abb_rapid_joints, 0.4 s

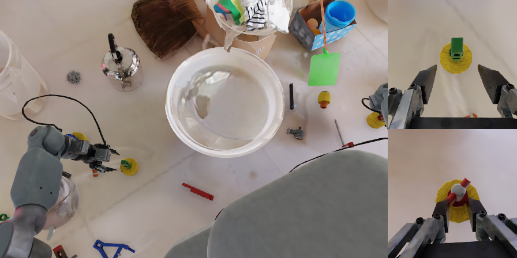R joints -68 38 31 39 116 -8 45, 137 -856 76, -13 -48 -87, -97 26 0, 24. L joints 15 -49 42 -51 -1 -31 72, 436 249 128, -25 -43 -87, -85 52 -1, 59. Camera 110 68 1198, 28 -14 -95, -44 -90 0
T_ROB_R: MoveAbsJ [-67.9,37.5,30.8,38.6,115.9,-7.6,45.0], vmax, fine, tool0;
T_ROB_R: g_MoveTo 23.9;
T_ROB_L: MoveAbsJ [14.8,-49.4,41.8,-50.9,-0.6,-30.9,72.1], vmax, fine, tool0;
T_ROB_L: g_MoveTo 58.9;

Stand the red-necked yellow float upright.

T_ROB_R: MoveAbsJ [-75.9,34.5,35.7,48.2,119.8,-6.3,50.0], vmax, fine, tool0;
T_ROB_R: g_MoveTo 0.0;
T_ROB_L: g_MoveTo 60.5;
